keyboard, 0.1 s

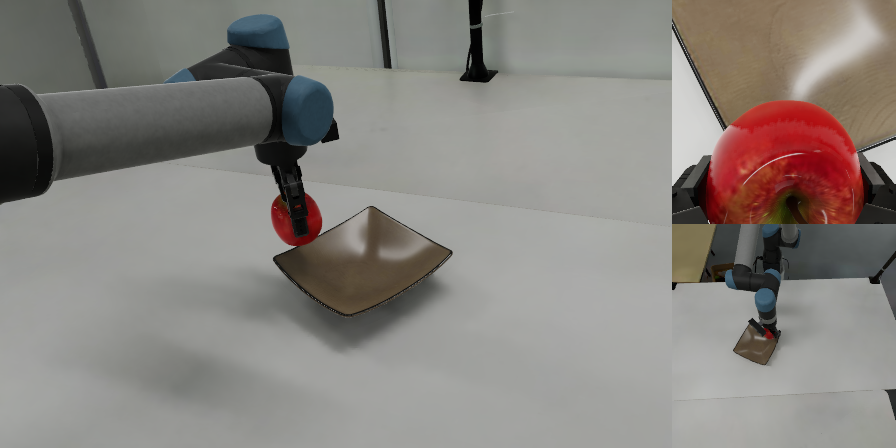R -154 591 966, -1 100 1, 24 1 -97, 66. Camera 735, -8 53 84, 99 15 0

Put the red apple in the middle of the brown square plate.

> d5 f1 s1 x40
